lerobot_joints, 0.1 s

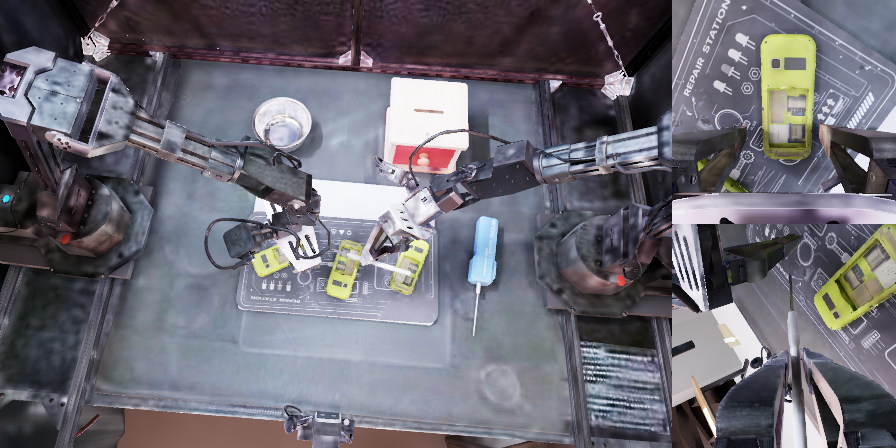R joints -9 0 45 95 31 -31, -51 -45 108, -41 70 -58, 29 -51 -81, 7. L joints 1 19 16 -5 62 151, -18 88 31, -7 11 -99, 87 50 -1, 63. Camera -293 4 865, 37 1 -93, 7 -100 2
{"right_j1.pos": -8.7, "right_j2.pos": 0.0, "right_j3.pos": 44.9, "right_j4.pos": 94.8, "right_j5.pos": 31.2, "right_j6.pos": -30.7, "right_grip.pos": 10, "left_j1.pos": 1.4, "left_j2.pos": 18.9, "left_j3.pos": 16.4, "left_j4.pos": -4.9, "left_j5.pos": 61.6, "left_j6.pos": 151.3, "left_grip.pos": 98}

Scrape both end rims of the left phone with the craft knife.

{"right_j1.pos": -8.7, "right_j2.pos": 0.0, "right_j3.pos": 44.9, "right_j4.pos": 94.8, "right_j5.pos": 31.2, "right_j6.pos": -30.7, "right_grip.pos": 0, "left_j1.pos": 1.4, "left_j2.pos": 19.4, "left_j3.pos": 17.3, "left_j4.pos": -5.0, "left_j5.pos": 61.0, "left_j6.pos": 151.3, "left_grip.pos": 100}
